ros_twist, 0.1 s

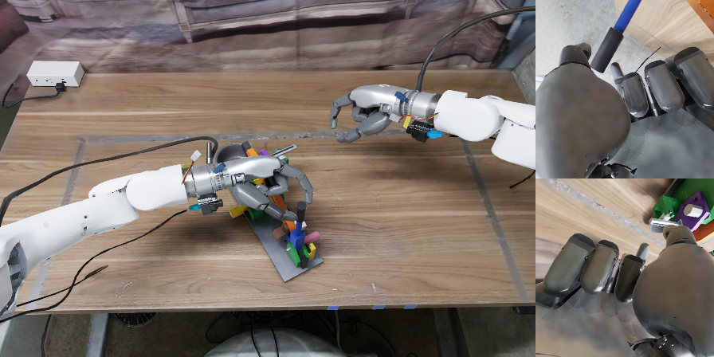R 624 -136 196, -9 51 -86, -97 -23 -3, 26, tips -42 -143 235, -40 -179 235, -14 -141 137, 7 -140 130, 21 -146 122. L 433 -40 204, -56 -66 -49, 76 -65 0, 34, tips -61 148 220, -61 191 220, -25 149 131, -6 151 126, 10 156 118. Camera 37 28 877, 57 -1 -82, -3 -100 0

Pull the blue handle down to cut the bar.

right_twist: {linear: {x: 0.000, y: 0.000, z: 0.000}, angular: {x: 0.00, y: 0.00, z: 0.00}}
right_gripper: {position: 0.028}
right_thumb: {thumb_x: 0.000, thumb_y: 0.000, thumb_z: 0.000}
right_index: {index_x: 0.000, index_y: 0.000, index_z: 0.000}
right_middle: {middle_x: 0.000, middle_y: 0.000, middle_z: 0.000}
right_ring: {ring_x: 0.000, ring_y: 0.000, ring_z: 0.000}
right_little: {little_x: 0.000, little_y: 0.000, little_z: 0.000}
left_twist: {linear: {x: 0.058, y: 0.085, z: 0.104}, angular: {x: 0.00, y: 0.00, z: 0.00}}
left_gripper: {position: 0.036}
left_thumb: {thumb_x: 0.000, thumb_y: 0.000, thumb_z: 0.000}
left_index: {index_x: 0.000, index_y: 0.000, index_z: 0.000}
left_middle: {middle_x: 0.000, middle_y: 0.000, middle_z: 0.000}
left_ring: {ring_x: 0.000, ring_y: 0.000, ring_z: 0.000}
left_little: {little_x: 0.000, little_y: 0.000, little_z: 0.000}
